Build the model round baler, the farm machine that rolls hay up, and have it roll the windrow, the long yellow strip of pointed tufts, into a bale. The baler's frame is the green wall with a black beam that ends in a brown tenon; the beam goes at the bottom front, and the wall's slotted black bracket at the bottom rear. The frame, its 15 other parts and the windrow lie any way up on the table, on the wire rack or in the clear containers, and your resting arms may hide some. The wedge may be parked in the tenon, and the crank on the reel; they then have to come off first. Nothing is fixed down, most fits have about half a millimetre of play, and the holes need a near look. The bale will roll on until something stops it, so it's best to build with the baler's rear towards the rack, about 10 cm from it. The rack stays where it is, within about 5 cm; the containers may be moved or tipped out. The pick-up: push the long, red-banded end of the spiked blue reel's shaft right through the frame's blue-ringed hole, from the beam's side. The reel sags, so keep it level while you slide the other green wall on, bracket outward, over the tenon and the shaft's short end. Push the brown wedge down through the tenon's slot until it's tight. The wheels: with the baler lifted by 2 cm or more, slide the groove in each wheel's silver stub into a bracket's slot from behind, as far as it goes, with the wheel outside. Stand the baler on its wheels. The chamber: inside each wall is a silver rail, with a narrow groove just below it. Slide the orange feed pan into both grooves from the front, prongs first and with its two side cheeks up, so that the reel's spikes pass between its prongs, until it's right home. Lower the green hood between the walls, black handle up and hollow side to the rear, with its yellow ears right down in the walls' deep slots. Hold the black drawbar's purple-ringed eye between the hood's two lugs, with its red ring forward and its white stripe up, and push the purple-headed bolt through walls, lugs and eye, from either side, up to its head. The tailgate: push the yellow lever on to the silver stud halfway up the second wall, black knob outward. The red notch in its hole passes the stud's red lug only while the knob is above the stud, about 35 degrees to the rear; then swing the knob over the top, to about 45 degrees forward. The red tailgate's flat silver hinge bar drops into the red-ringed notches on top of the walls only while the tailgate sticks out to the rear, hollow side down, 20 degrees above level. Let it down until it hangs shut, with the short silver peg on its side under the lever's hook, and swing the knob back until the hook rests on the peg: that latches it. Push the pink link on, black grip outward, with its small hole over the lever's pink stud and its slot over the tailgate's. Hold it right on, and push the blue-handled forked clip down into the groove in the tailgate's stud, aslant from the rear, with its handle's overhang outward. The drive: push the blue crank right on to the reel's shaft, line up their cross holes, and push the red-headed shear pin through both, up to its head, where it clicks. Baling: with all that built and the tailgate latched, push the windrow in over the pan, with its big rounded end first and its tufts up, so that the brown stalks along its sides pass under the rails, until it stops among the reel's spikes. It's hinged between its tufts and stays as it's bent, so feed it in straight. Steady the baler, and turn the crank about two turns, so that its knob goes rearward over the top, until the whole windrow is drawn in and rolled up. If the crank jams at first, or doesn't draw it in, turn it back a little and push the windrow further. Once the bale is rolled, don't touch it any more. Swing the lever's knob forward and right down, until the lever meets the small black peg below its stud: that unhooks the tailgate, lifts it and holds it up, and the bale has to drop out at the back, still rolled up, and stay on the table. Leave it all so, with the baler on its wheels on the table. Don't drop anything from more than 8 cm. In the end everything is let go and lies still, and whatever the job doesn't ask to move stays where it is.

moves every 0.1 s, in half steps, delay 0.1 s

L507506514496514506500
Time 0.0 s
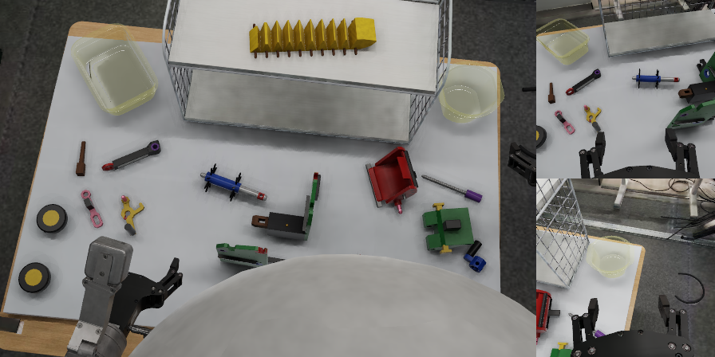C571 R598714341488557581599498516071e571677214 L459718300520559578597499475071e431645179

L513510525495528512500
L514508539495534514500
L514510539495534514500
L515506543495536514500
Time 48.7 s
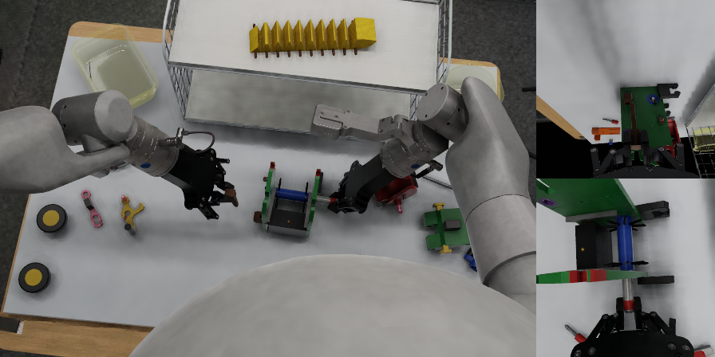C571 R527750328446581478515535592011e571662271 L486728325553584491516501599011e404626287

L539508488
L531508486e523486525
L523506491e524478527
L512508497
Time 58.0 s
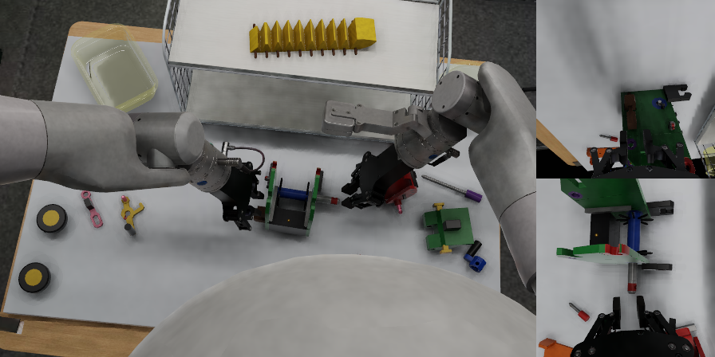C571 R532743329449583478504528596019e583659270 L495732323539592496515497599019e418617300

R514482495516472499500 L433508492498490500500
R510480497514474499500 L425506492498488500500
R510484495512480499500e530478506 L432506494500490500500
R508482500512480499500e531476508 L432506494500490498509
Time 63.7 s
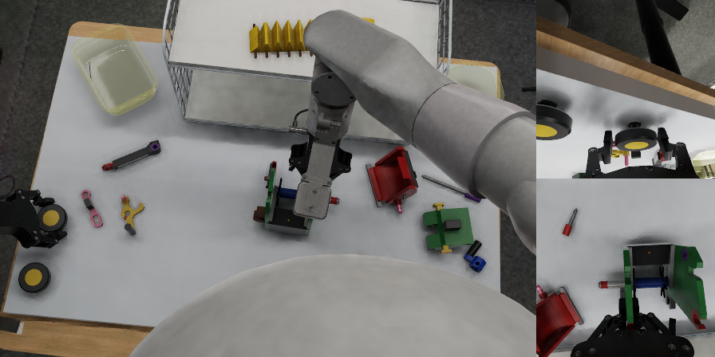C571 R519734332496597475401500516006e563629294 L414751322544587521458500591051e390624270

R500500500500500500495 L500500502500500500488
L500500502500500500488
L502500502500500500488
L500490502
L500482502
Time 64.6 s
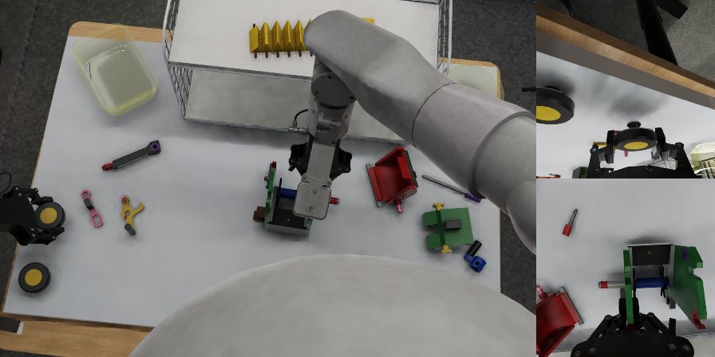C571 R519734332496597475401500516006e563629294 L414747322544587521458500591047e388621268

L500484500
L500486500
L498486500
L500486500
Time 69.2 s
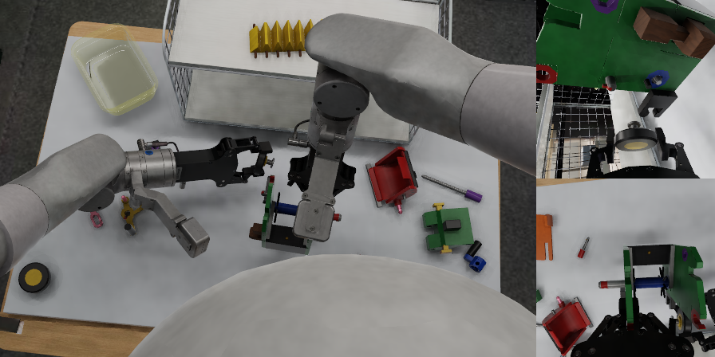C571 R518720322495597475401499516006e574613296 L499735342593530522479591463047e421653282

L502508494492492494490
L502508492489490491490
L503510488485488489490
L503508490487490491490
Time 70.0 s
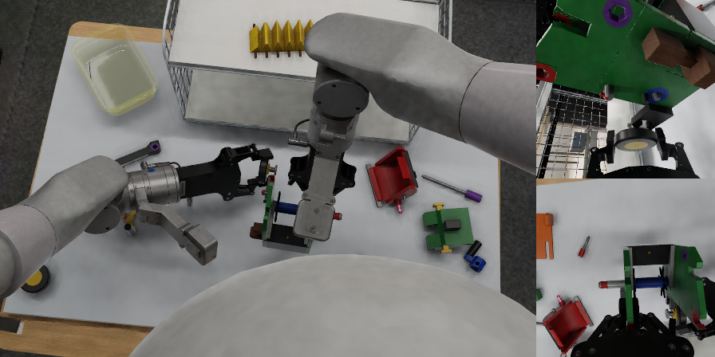C571 R518719322496597475401500516006e574612296 L500737339593525528491587451047e422657279

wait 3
L500502498
L500502496
L498502496
L498502494
L498500494
L500500492
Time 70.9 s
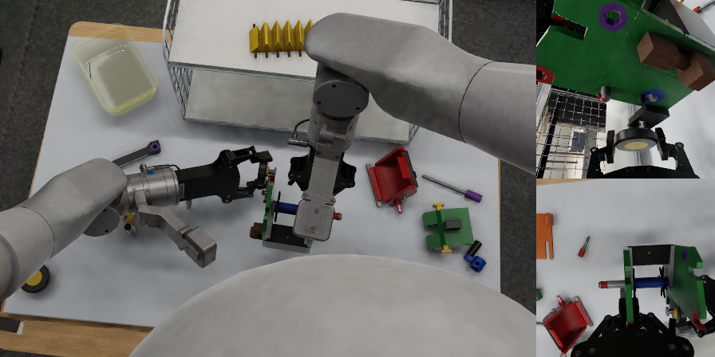C571 R518719322496597475401500516006e574612296 L500737338593525527491587451047e422657278

L499500490
L499502490
L499502490
L500502494
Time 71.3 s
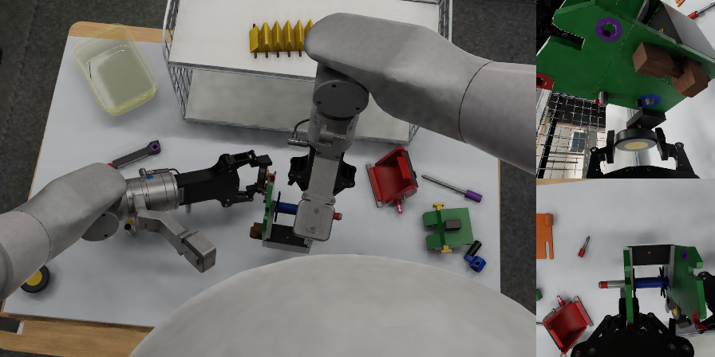C571 R518719322496597475401500516006e574612296 L500737337593525528491587451047e420657278

hold
hold
hold
L500500494
L497500490
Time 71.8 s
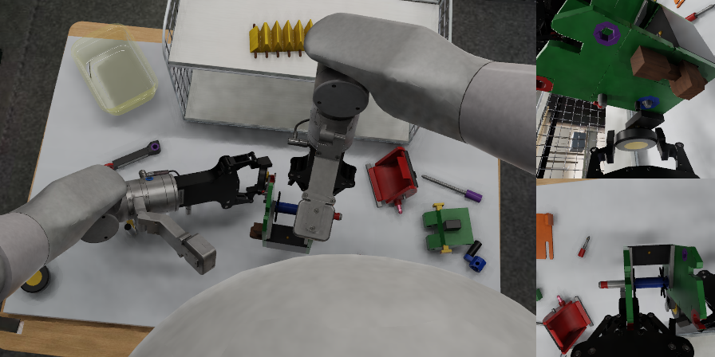C571 R518719322496597475401500516006e574612296 L500737336593525528491587451047e420657277

L497502488
L499502486
L499500490
L499500490
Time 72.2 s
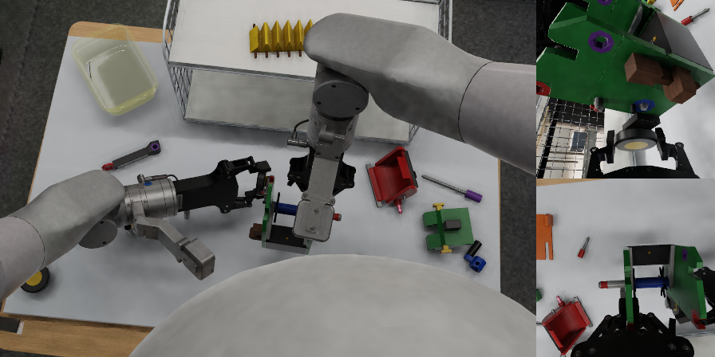C571 R518719322495597474401499516006e574612296 L499737334593525528491587451047e418656277

L499500488
L499500490
L500500494
hold
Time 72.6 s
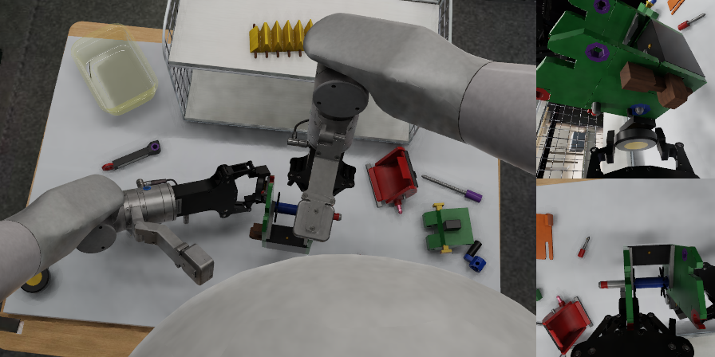C571 R518719322495597475401499516006e574612296 L499737333593525528491587451047e417656276

hold
hold
L500504500
L500506500
L500504500500500500514
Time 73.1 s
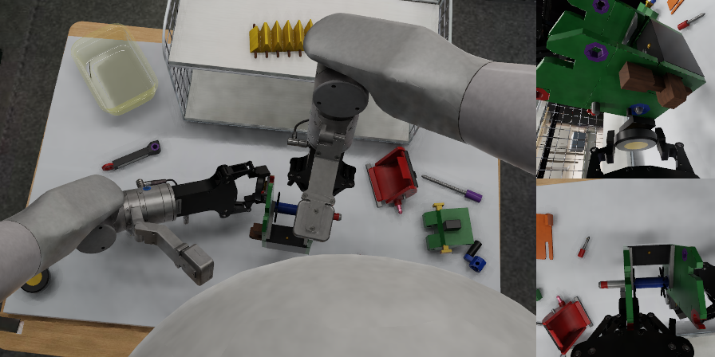C571 R518719322495597475401499516006e574612296 L499738333593525528491587451047e417656276

L500502500500500500510
L500500500500500500507
hold
hold
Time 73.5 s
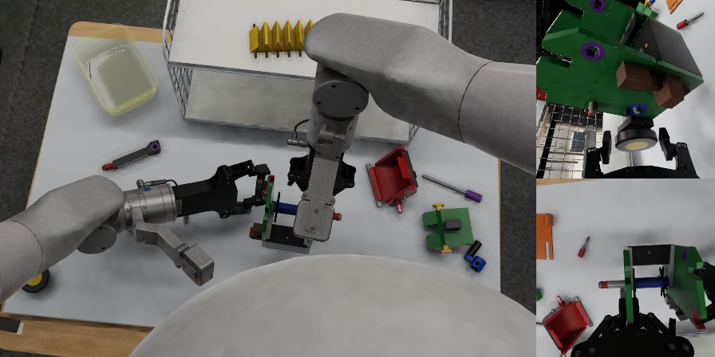C571 R518719322496597475401499516006e574612296 L499738333593525528491587451056e417656276

hold
L488498495
L475494491
L459490486
L453484483
R500512498 L469490488
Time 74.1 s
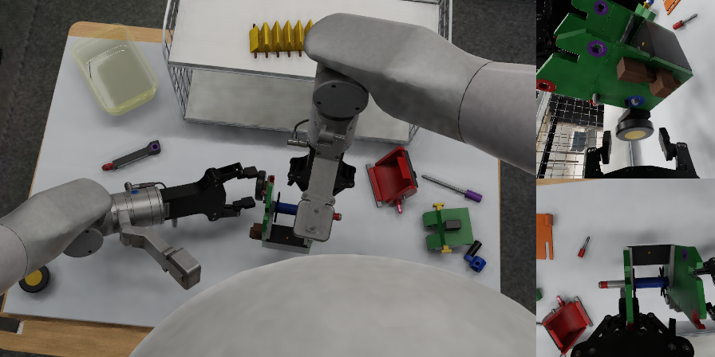C571 R518719322496597475401500516006e573612296 L493736331593525528491587452056e414655275

R500524496502500500495 L490496497
R498534492504500500495
R495538488
R495536486502498500495
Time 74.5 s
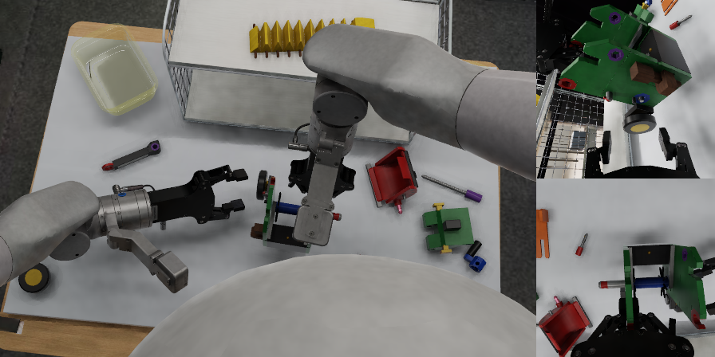C571 R518724322496597477401499516006e573614296 L491736330593526528491587451056e411653274

R497532490
R500524492e506528496
R498520494e506530494
R498518494
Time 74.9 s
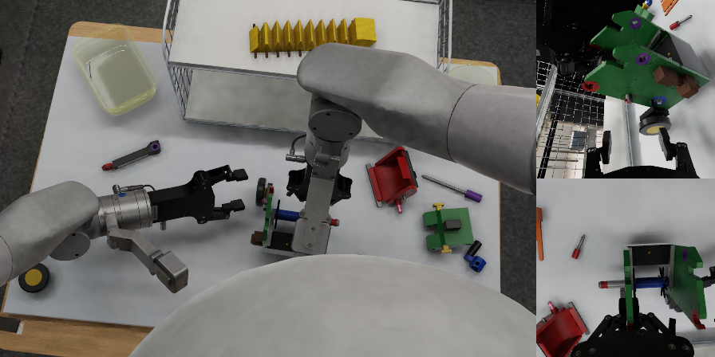C571 R518729321496598479401500515006e573618296 L491736330593525528491587451056e411653274

R500512496
R498510498
R496510498
R498512498
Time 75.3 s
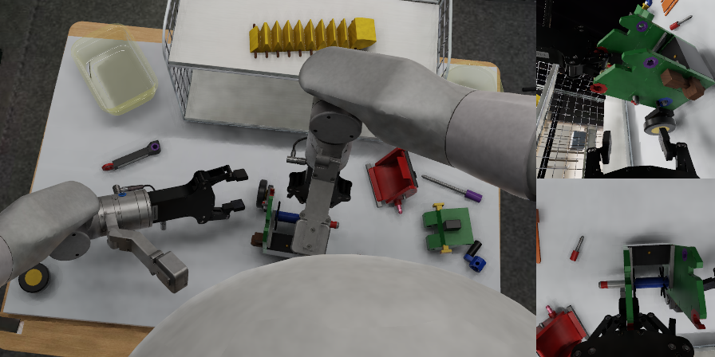C571 R518732321496598478401499516006e573621295 L491736330593525528491587451056e411653274

R498514496
R498510496e504516496
R498506496e506514496
R498502494
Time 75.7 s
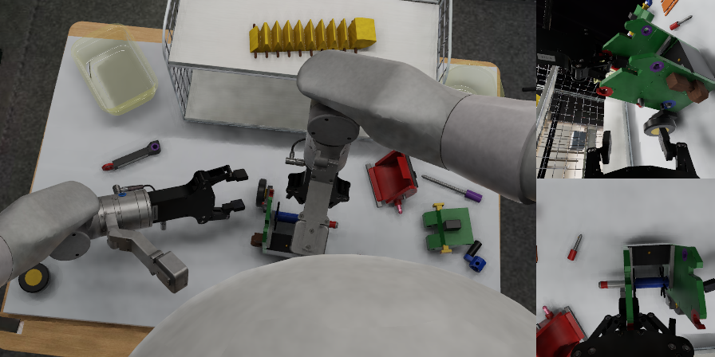C571 R518733322496598479401499515006e572623295 L491736330593525528491587451056e411653274

R502502496
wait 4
R500500498500500500514 L471502490490490503500
R500500500500500500508 L443504479482478507500
R500500502500500500505 L449508481488484509500
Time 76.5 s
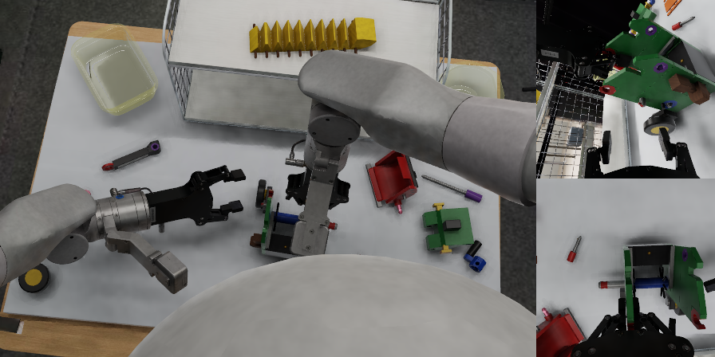C571 R518733321496597478401499515010e573623295 L488735329591527531493585447056e408652272

R500492504 L453502479488486507500
R500484504 L443502477482480507500
R500482506 L438506476484482509500
R502482508 L442504473484484507500
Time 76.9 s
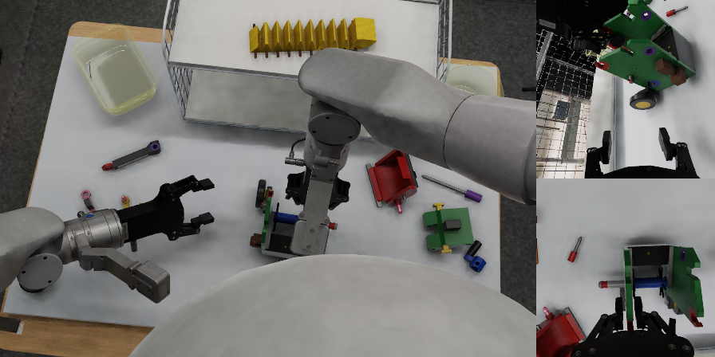C571 R518732321496597478401499515013e573623295 L477736325585536539496578438056e398645266

R502480506 L436502474482484507500
R500482506 L432504472482484507500
R500478508 L434504472482484507500
R503472510 L430504470480484507500
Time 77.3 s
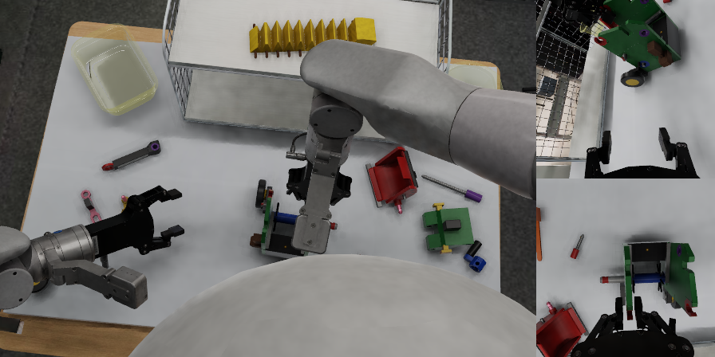C571 R518729322496597478401499515013e574621295 L465736320578544544501570429056e391638260

R503470512 L426504470480484505500e472466464
R503470510 L428504470480484505505e476468465
R500468508 L428502470480484505505
R503468510 L428500470482486505500
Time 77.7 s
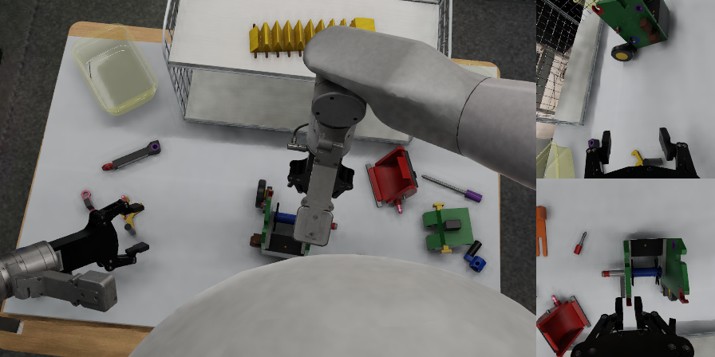C571 R518723323496597478401499515013e575618295 L451737315571553546508560420059e386632254

R502478508 L455500481490492503500
R500490506 L457504478488492503500
L442502473482488501500
L426502468480486503500
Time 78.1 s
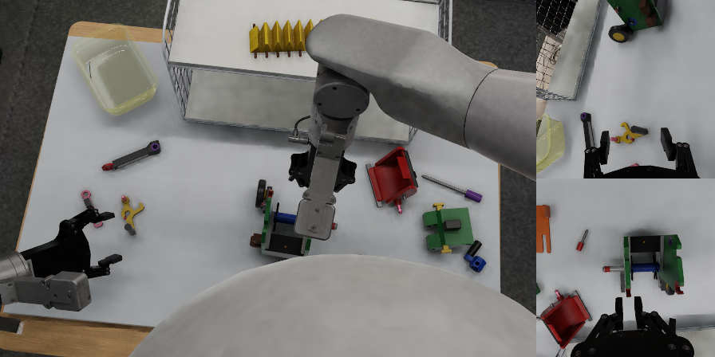C571 R519720324496597478401499515013e576616296 L440736311567558546513552416061e384626251

L453504479488492503500
Re492486502 L453504479488492501500
Re492486502 L440504473482488499500
L422504468478488503500
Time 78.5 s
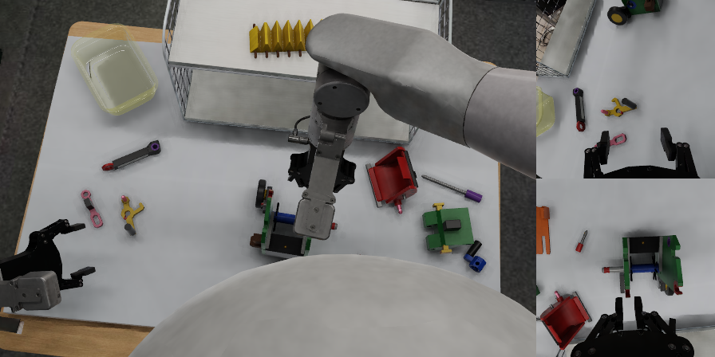C571 R518720324495597478401499516013e576615296 L430736306564562545520543412061e382622249

L451502481488494503500
L451504483488492501500
L440506475482488497500
L428506470480488499500
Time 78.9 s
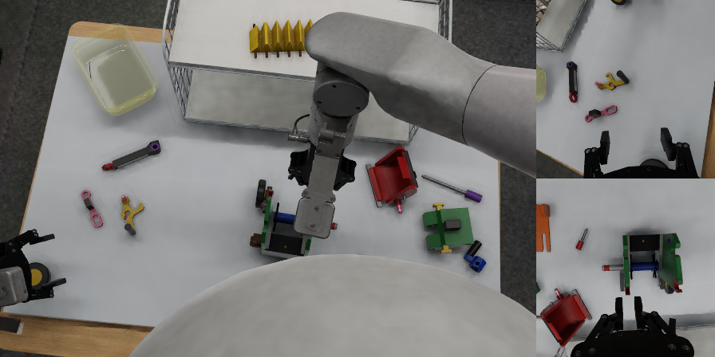C571 R519720324496598478401499515013e575614296 L419737302562567542527532409061e381619248

L453504479488492501500
L461506482488494499500
L461508482484494495500
L459508484486494497500
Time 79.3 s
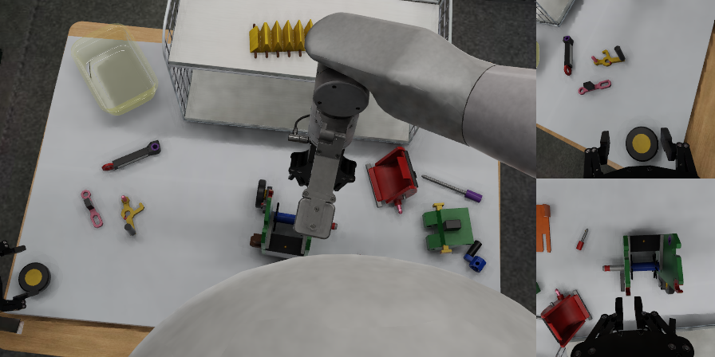C571 R519720324496597478401499515013e575614296 L410737298561570538533522408061e381619247

L467506486490494499500
L473506486490494499500
L481506489492496498500
L488508493492498496500
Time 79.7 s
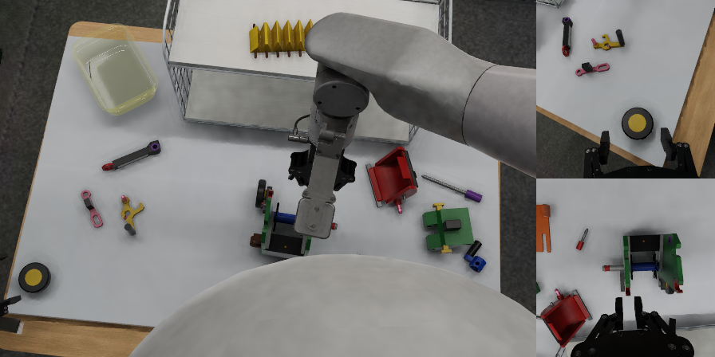C571 R519720324496597478401499515013e575614296 L404738296560571535537514408061e382620248

Re494490502 L490510495490498495500
Re494490502 L490512495490498495500
L490512497490496495500
L492512496490496493500e506526498
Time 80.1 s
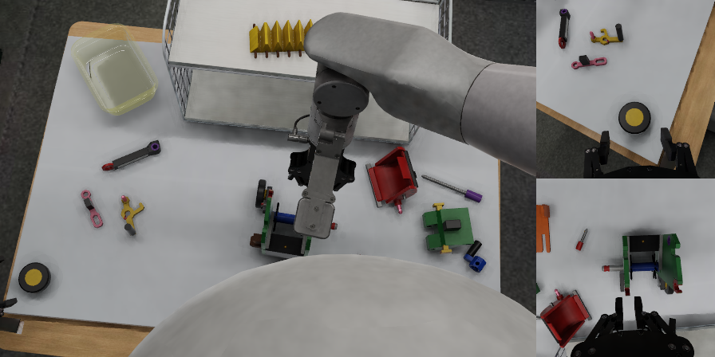C571 R518720324496597478401499515013e574613296 L402740295563571532539506408061e382623249

L492512494490498495500e506526496
L492508496496498498500
L494504496
hold
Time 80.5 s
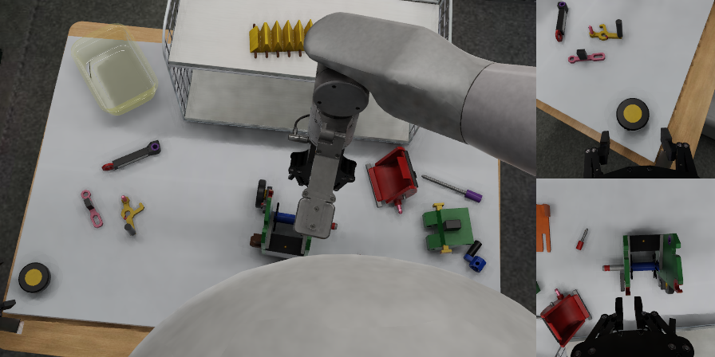C571 R519720324496597478401499515013e574613296 L401742294565570529540500409061e383627249

hold
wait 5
L508508504
L514516507
L527528512
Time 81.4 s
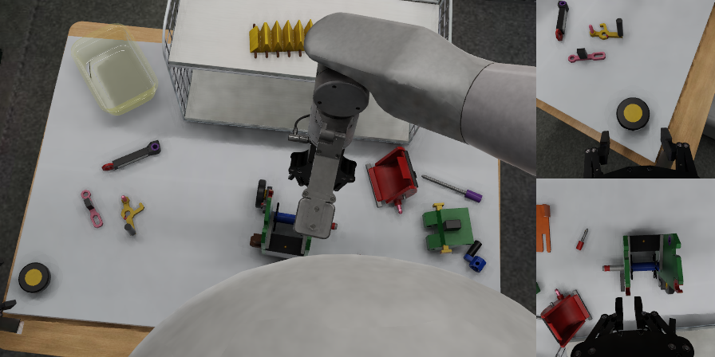C571 R519720324496597478401499515013e574613296 L402743294565570530541501409061e384628249

L531534518498498500500
L533530516
L527526512
L519520509
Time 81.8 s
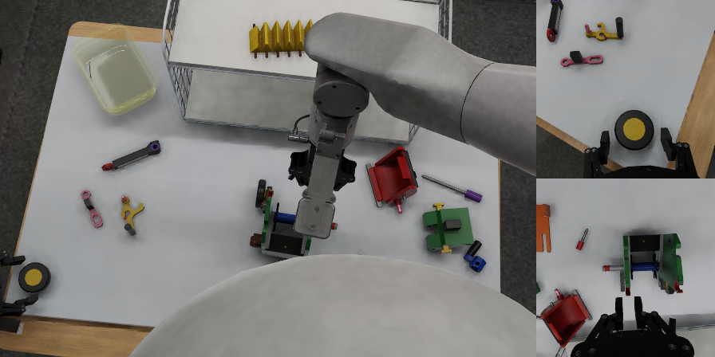C571 R519720324496597478401499515013e574613296 L408749297565570529542500409061e386632250

L514516507
L504508506500500500473
L502502502500500500473
L500500500500500500482
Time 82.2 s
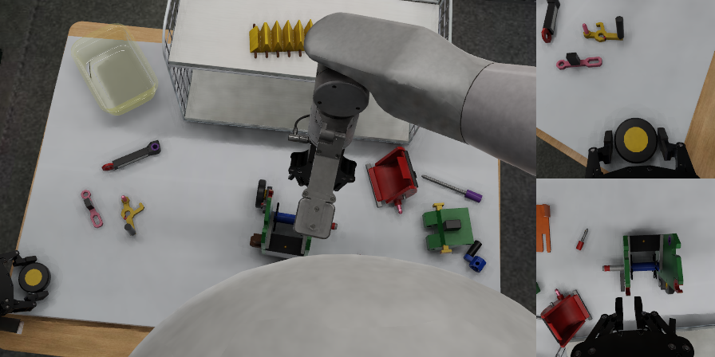C571 R519720324496597478401499515013e574613296 L410752298565570530542500409050e387635251

L500500500500502500488
L500500500500502500488
L500500500500500500488
L500490500
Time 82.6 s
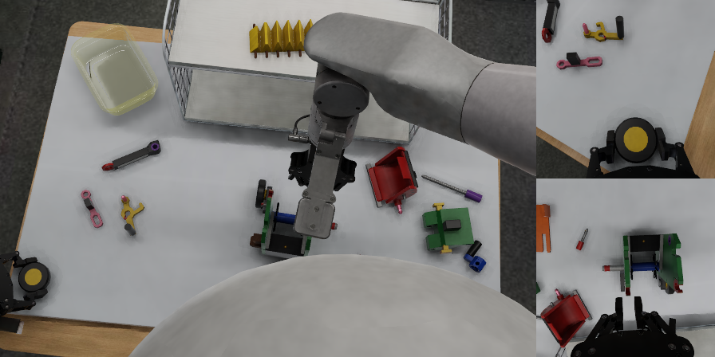C571 R519720324496597478401499515013e574613296 L410752298565570530542500409047e387635251

L500482500
L498460500
L500444502
L496460502
